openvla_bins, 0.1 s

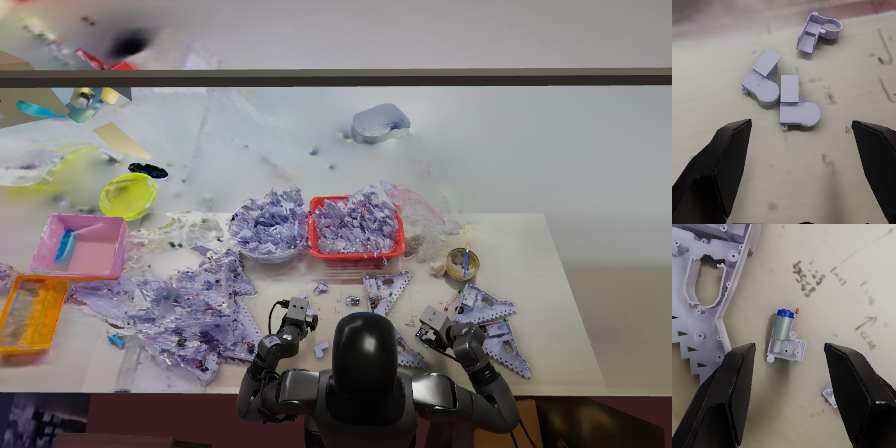R 263 312 1035, -37 26 89, 58 -68 44, 42. L -92 265 1079, 18 -20 96, 97 18 -14, 62. Camera 1102, -1 -54 -84

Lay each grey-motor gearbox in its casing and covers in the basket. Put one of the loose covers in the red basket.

128 128 129 128 128 128 129 128 128 128 128 128 128 189
